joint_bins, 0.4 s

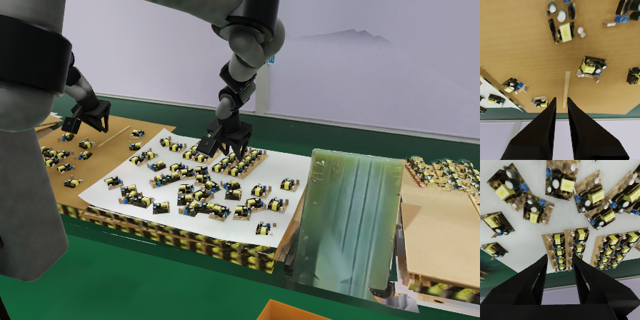R joints -61 44 -78 -80 -53 -27 -42, 476 -217 63, 24 -3 -97, 29 96 4, 43. L joints -54 37 -64 -66 -90 -43 -18, 534 233 53, 34 -4 -94, 9 100 -1, 18. Camera -343 -499 522, 83 27 -48, 31 -95 0

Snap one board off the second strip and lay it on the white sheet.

130 123 127 134 113 122 137 124 123 136 124 116 138 128 121 54
